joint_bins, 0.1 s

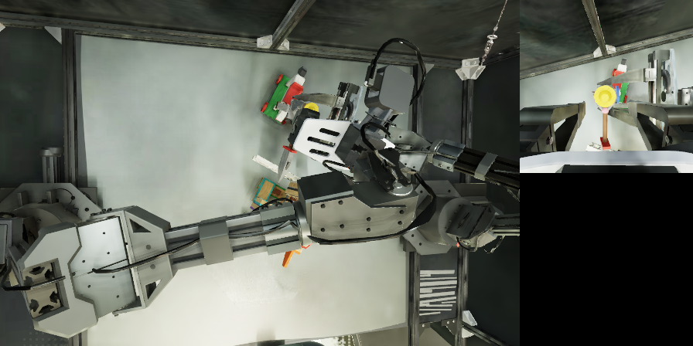R joints -38 20 35 -30 -67 0, 242 5 191, 19 97 15, -93 23 -28, 35. L joints 11 30 -42 33 96 -58, 215 -4 255, 53 2 -85, -18 -97 -14, 50. Camera 144 198 711, -3 -24 -97, 1 -97 24

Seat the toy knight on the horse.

128 128 128 128 128 128 0 129 128 131 128 124 128 234
